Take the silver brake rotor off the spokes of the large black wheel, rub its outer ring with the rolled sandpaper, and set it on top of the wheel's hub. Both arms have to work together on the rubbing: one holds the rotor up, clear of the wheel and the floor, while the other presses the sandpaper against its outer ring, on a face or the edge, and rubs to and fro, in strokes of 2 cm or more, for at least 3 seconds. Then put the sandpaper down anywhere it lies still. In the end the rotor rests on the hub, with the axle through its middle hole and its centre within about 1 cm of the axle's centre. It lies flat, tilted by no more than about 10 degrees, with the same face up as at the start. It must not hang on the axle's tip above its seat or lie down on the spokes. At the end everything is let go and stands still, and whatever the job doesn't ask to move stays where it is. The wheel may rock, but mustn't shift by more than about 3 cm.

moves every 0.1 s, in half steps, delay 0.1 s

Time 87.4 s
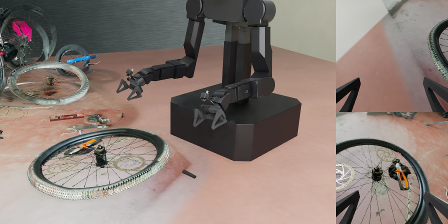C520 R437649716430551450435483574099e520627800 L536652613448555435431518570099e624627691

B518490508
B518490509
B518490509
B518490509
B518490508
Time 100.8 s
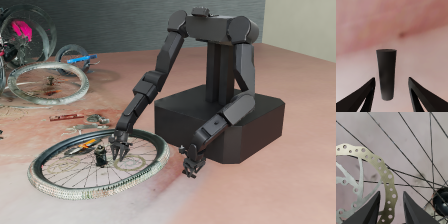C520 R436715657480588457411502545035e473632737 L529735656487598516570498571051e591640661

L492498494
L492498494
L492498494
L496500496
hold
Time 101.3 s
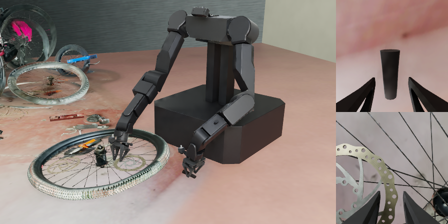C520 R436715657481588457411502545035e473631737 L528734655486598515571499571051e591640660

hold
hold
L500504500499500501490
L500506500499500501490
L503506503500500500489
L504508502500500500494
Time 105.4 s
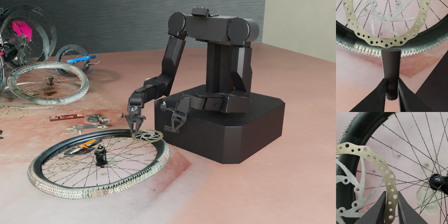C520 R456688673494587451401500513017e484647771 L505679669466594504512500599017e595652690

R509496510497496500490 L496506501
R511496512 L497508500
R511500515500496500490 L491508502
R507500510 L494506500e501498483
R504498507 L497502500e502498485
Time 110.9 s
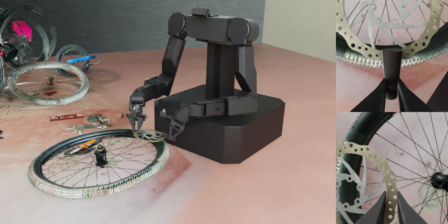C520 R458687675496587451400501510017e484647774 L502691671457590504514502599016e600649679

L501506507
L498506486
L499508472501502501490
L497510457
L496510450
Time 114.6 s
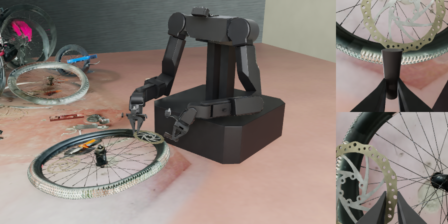C520 R458687675496587451400501510016e484647774 L506687662450586506515502599016e606646674

hold
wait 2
R491504502500504500490 L507508493
R484504506500508497490 L515512487500500494490
R465508512500518494490 L537526469499498487490
R447510518499526490490 L548534454498498483490
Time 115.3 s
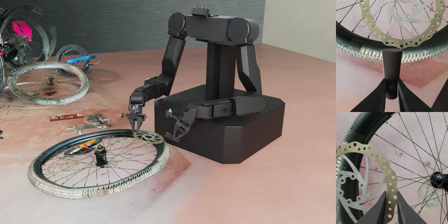C520 R457687675495587450401501513016e484647774 L507688661451587506515502599016e607646674

R464512514500518492490 L536530462498498486490
R461518516502518493490 L535530464499498487490
R451516517500524492490 L539528460499498484490
R442516520502526490490 L548532449498496480490
R443512514501526489490 L551536443497496481490
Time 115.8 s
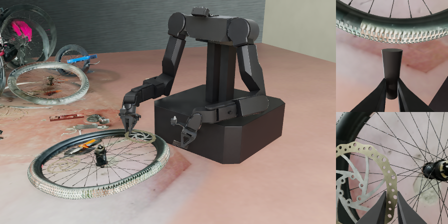C520 R447688679492587451405508531016e484648774 L518695654463593505515500599016e611643670

R437510514499528490490 L547538447498498483490
R440510514500526492490 L547538450498496483490
R444512515501526489490 L544544453499496484490
R440512517499530487490 L539554460499498487490
R445510514499526490490 L536552462499498487490
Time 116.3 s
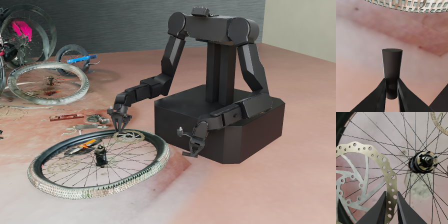C520 R434690684487587453415515551016e482647772 L529703644474596504513500599016e613640665

R448510511499524490490 L534560472499500490490
R447512513501526489490 L527570476499500493490
R447512513499526490490 L528570480500500492490
R441512512498528489490 L528572480500500492490
R434518519498532486490 L522572483
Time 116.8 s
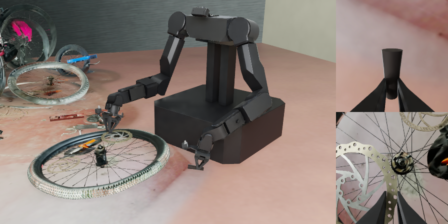C520 R421691688484588455430522568016e479645769 L536717637477597503513500599016e612639662

R451514511499520490490 L518552490
R460518509502512493490 L510534499
R457526515502512493490 L499524501
R451526520502514493490 L496522498
R465516518502510496490 L497516500
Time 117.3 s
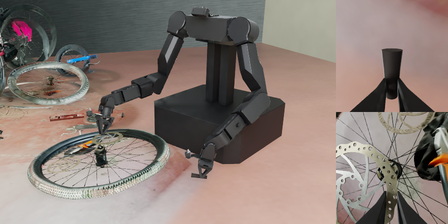C520 R411694689483589457442527577016e475642765 L539726635479598503512499599016e609638660

R477516513 L496510501
R478520509 L493506501
R472518511 L491506502
R472512511 L491506502
R478512509 L493504504
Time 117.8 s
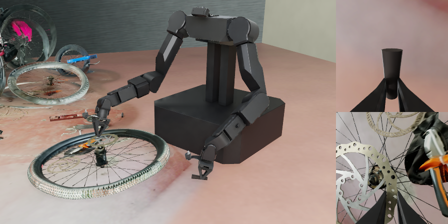C520 R406698692483589457445527579016e471640764 L539727635480598503512499599016e608638659

R486512505
R485512508
R483510508
R481510509
R484506506
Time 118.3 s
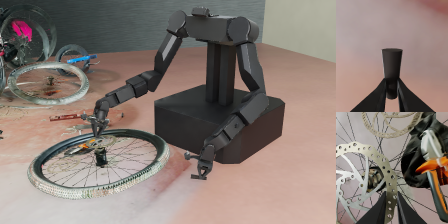C520 R404700692483589457445527579016e468638764 L539727635480598504513499599016e607638659

R490504504
R493502501
R493500501
R493500501
R493500501
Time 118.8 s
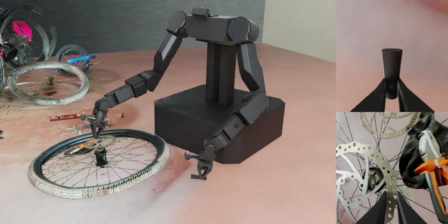C520 R403701693483589458445527579016e467637764 L539727635480598504513499599016e607638659

R494502503
R497502503
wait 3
R500504500 L500504500
R500504500 L500504500
R499508501 L500508500
R496510501 L500510500
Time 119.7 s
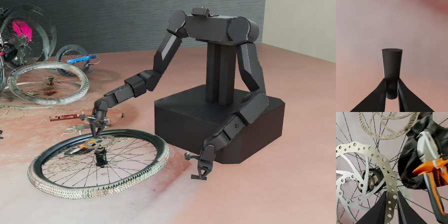C520 R402701693483589458445527579016e467637763 L539727635480598503513499599016e607638659

R496512504 L501514499
R497514503 L503516500
R500516500 L503516500
R501518499 L503514500
R503516500 L503510500
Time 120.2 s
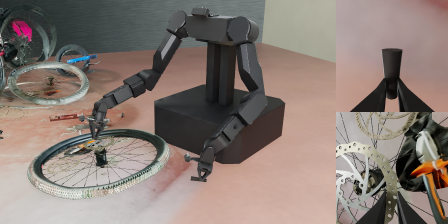C520 R401703693483589457446528579016e465636763 L539730635480598504513499599016e605638659

R503516503 L503508500
R501514501 L501506501
R501510501 L500504500
R500506500
hold
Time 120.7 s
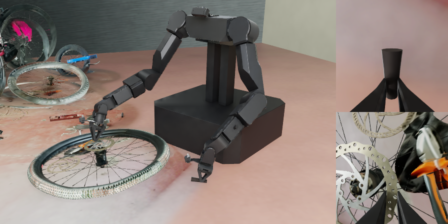C520 R401705693483589457446528580016e465635762 L539731635480598504513499599016e605638659

hold
hold
hold
hold
R501504499 L500504500
R501506499 L500506500
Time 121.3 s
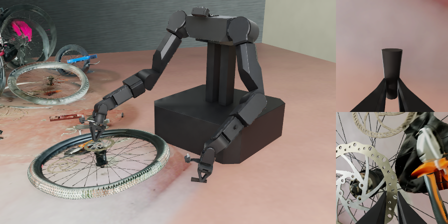C520 R401705693483589457446528579016e465635762 L539731635480598504513499599016e605638659

R503508497 L500508500
R504508499 L500508500
R504510499 L503510500
R504512499 L503510500
R504514499 L501510499
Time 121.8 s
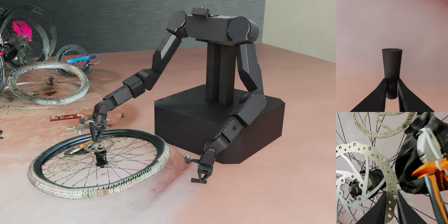C520 R402706693483589457446528579016e464635762 L539732635480598504513499599016e604638659

R503512497 L499508499
R503512497 L500508500
R504512499 L500508500
R506514500 L501506501
R504514499
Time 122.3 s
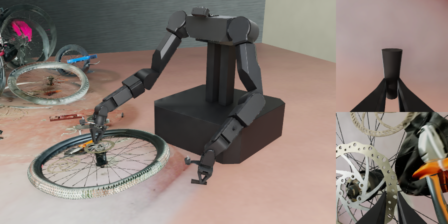C520 R402708693483589457446528579016e463634761 L539734635480598504513499599016e603638659

R504512499
R503508500
R503508500
R503506500
R503506500
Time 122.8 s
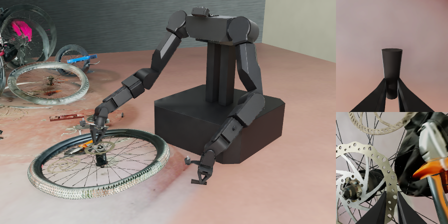C520 R402709693483589457446528579016e463633760 L539734635480598504513499599016e603638659

R501504499
R501504499
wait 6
L501504499
L501504499
hold
R501502501500502500514 L501502499500500500526
R500502500500502500514 L501502499500500500526
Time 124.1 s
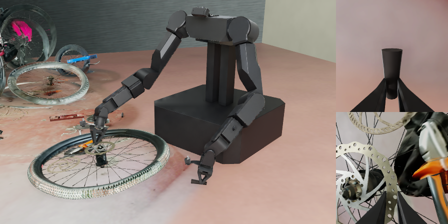C520 R402710693483589457446528580016e463633760 L539734635480598504513499599018e603638659

R501504501500502500513 L500502500500500500521
R500504503
R501504501
R501504501
hold
R501498501 L500498500
R503492503 L500494500
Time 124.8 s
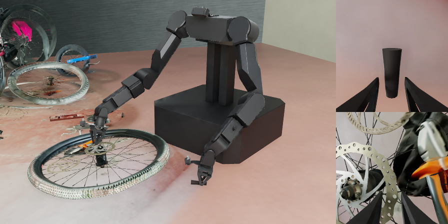C520 R402709693483589458447528580029e463634761 L539734635480598504513499599040e603638659

R504474504 L500482500
R512472516 L497470497
R514454525 L500454494
R516434526 L504444499
R511422528494500505500 L500438497
